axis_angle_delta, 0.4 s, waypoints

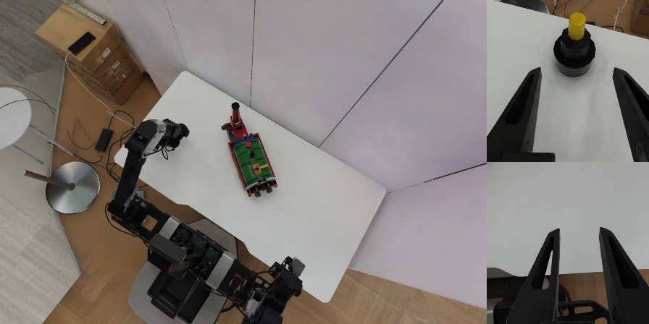R 182 -343 271, 68 -5 -73, -7 -100 1, 29. L 307 471 67, -24 84 -50, 96 28 1, 55. Camera 165 -159 1323, 22 14 -97, 53 -85 0

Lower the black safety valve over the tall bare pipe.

right position: 0.0 0.0 0.0; gripper: 3.0
left position: -0.6 2.0 -1.0; rotation: -0.06 -0.91 -0.41 0.6; gripper: 4.8
